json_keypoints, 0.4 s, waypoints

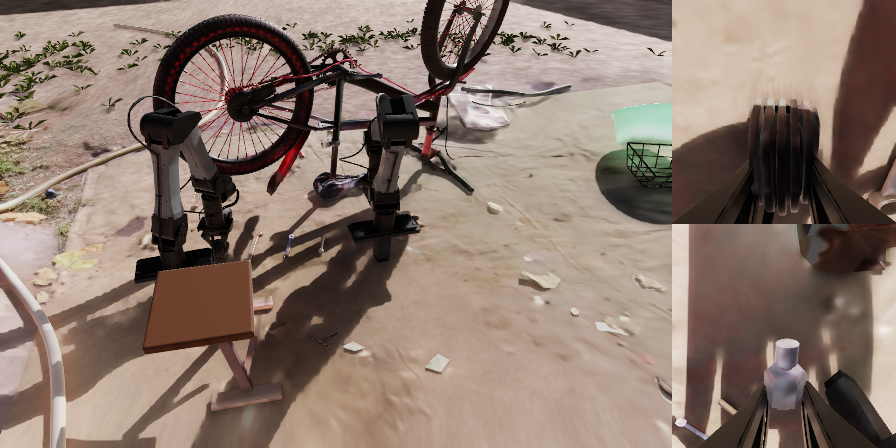R 142 -334 122, -2 1 -100, -79 -61 2, 26. L 172 194 33, 0 3 -100, -29 -96 -3, 36. Camera -1000 119 951, 77 -21 -60, -27 -96 0
{"right": {"points": [145.2, -334.4, 241.9, 160.7, -319.6, 121.6, 124.0, -347.6, 122.3]}, "left": {"points": [171.9, 190.3, 153.1, 164.3, 167.5, 32.3, 180.6, 221.0, 34.1]}}

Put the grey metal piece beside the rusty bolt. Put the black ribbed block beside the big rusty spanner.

{"right": {"points": [145.1, -263.6, 229.5, 149.7, -253.9, 109.6, 137.0, -269.4, 109.5]}, "left": {"points": [176.4, 184.6, 152.9, 171.7, 175.3, 33.0, 177.8, 194.3, 32.9]}}
